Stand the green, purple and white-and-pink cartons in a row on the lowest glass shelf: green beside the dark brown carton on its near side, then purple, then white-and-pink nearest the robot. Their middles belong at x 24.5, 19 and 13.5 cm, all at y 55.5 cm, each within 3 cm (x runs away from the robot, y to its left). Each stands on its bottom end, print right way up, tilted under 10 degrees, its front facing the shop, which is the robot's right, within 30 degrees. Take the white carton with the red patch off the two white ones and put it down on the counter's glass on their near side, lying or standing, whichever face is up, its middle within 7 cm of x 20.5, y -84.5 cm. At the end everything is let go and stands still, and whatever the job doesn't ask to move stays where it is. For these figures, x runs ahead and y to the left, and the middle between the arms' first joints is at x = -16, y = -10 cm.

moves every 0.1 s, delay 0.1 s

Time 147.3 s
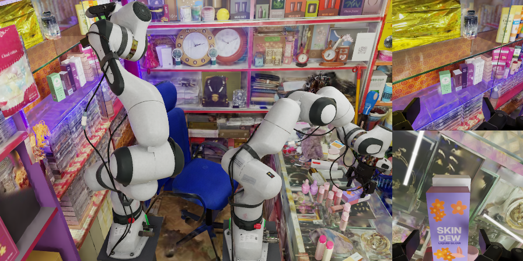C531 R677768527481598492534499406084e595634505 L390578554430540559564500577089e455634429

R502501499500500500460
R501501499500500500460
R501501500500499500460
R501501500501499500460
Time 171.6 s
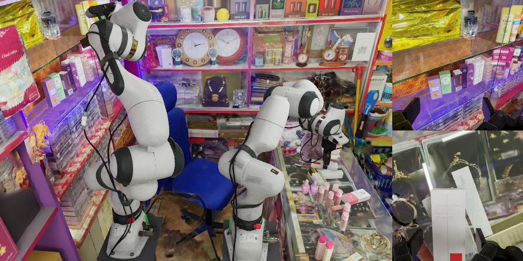C531 R661767582500600499465499406076e583635520 L390578554430540559564500577089e455634429

R498500499500499500460
R498500498500499500460
R498500498500500500460
R498500498500500500460
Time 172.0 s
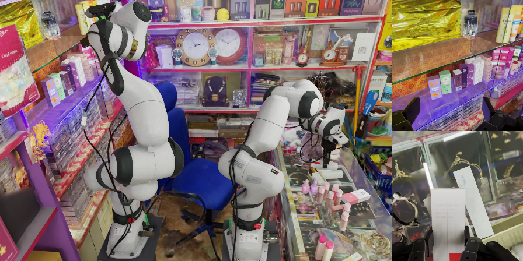C531 R661766582500600500466500406041e583635520 L390578554430540559564500577089e455634429

R498501498500500500462
R498501497500500500462
R498501498500500500462
R498500498
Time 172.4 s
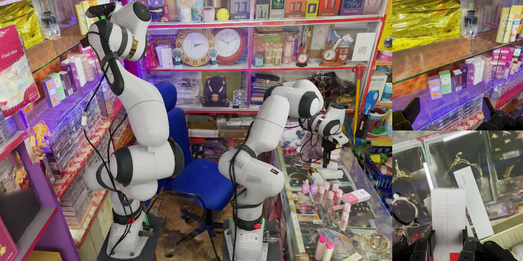C531 R662767582500600500466500406038e583635520 L390578554430540559564500577089e455634429

R498501497
R498500497
R498501497
R498501497
R498500497
R498500497
R498500497
R498500497
R498500497
R498500497
R498500497
R498500497
R498500498
R498500498
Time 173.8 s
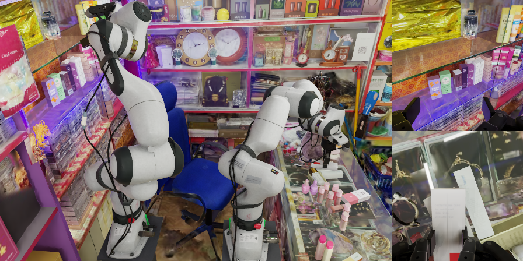C531 R662767582500600500466500406038e583635520 L390578554430540559564500577089e455634429

R498500498
R498500498
R498493498
R498486498
R500473495499499501490
R502460494499498501490
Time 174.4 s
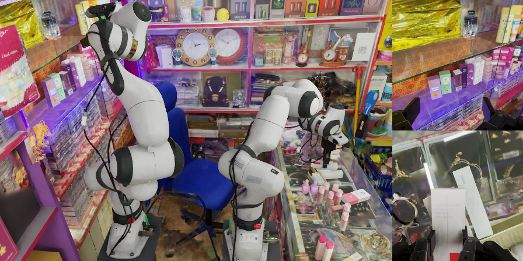C531 R661766582500600500466500406038e583634519 L390578554430540559564500577089e455634429

R510456476499492501490
R519457459499487500490
R527469441499481500490
R531480430498479500490
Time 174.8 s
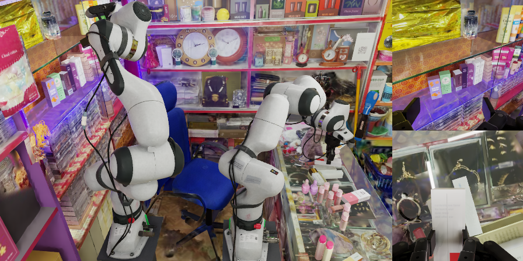C531 R665757577500600502475502403039e583629515 L390578554430540559564500577089e455634429

R530496431497478500490
R528506437497479500490
R520522457498484499490
R515533474498488499490
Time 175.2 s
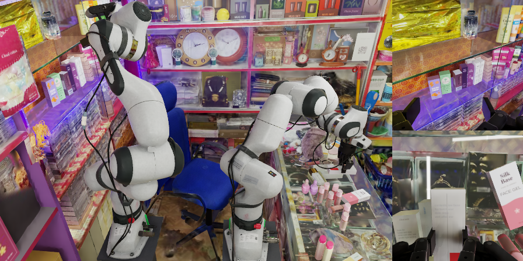C531 R673756556498600501495501400039e586626507 L390578554430540559564500577089e455634429

R509539491498493498490
R508543501498496498490
R508540506498498498490
R510534506
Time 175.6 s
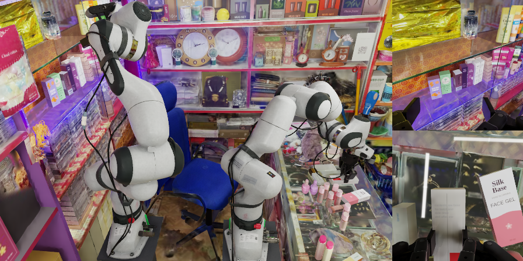C531 R674767550498600501502501400038e590629506 L390578554430540559564500577089e455634429

R512525506
R514517506
R515509507
R515504508
